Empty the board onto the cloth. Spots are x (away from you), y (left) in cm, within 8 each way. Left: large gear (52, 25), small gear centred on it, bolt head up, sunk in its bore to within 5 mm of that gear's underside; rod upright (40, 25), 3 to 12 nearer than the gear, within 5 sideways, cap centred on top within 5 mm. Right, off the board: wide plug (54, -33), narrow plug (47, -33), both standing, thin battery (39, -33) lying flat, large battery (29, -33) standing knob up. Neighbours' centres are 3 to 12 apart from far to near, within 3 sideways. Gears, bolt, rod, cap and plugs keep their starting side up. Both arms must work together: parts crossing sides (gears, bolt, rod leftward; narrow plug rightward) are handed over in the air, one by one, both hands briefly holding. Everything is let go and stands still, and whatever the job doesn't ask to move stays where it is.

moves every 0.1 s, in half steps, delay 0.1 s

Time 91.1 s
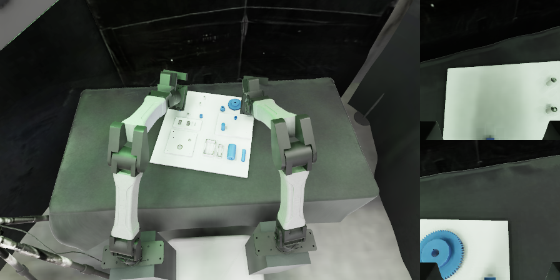C559 R537717417510571570599500486035 L461713423516570569597502475032

hold
hold
hold
R500500498500500500494 L500500498500502500494
R500500498500500500494 L500502498500502500494
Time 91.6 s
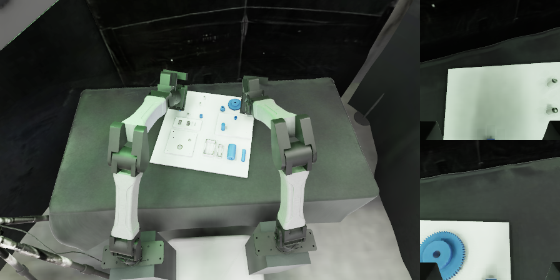C559 R537716417510571570599500486030 L461713423516570569597502475030

R500500498500500500488 L500500500500500500488
R500500498500500500488 L500502498500500500488
R500500498500500500488 L500502498500500500494
R500500498500500500493 L500502498498502500495
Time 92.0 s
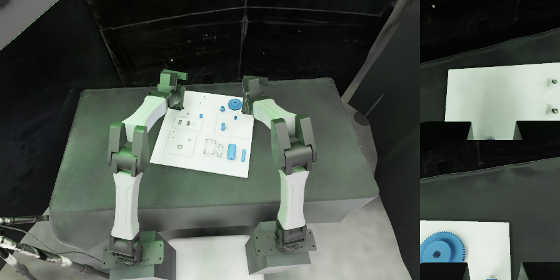C559 R537716417510571570599500486013 L461712424516570569597502475013

R500500498500500500492 L500502496498502500492
R500500498500500500494 L498502496498500500495
R500500498500500500495 L498504496498500500495
R500502498498500500495 L498502498498500500495
